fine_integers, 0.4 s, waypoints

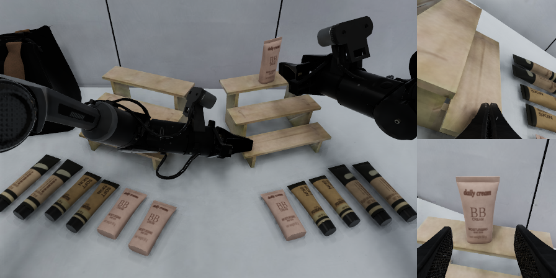R 508 -183 185, 86 47 -18, 48 -88 1, 51. L 434 -95 54, 18 -94 -28, -83 -30 47, 0. Camera 29 -13 439, 74 -2 -68, -1 -100 1
50762,-18257,18455,-21320,-5604,-17764,5140,43389,-9489,5388,17641,-8129,8533,0

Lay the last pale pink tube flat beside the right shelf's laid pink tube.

53647,-16506,19453,-21281,-5648,-17840,5200,43377,-9297,4300,18088,-8061,8366,78
